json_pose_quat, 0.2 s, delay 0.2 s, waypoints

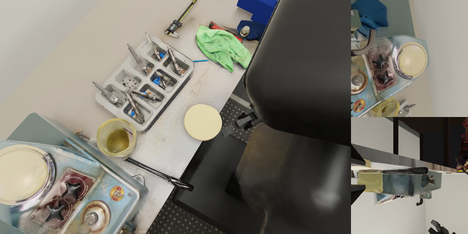R 80 -77 30, 57 82 0, 0 0 100, 28. L 256 432 316, 77 -31 -56, -38 -93 -1, 107. Camera 164 143 726, 13 -26 -96, -88 -47 0
{"right": {"position": [0.080, -0.077, 0.030], "rotation": [0.211, 0.213, 0.675, 0.675], "gripper": 0.028}, "left": {"position": [0.256, 0.432, 0.316], "rotation": [0.085, 0.867, -0.174, 0.459], "gripper": 0.107}}

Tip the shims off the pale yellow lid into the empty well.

{"right": {"position": [0.091, -0.079, 0.030], "rotation": [0.208, 0.212, 0.676, 0.675], "gripper": 0.029}}
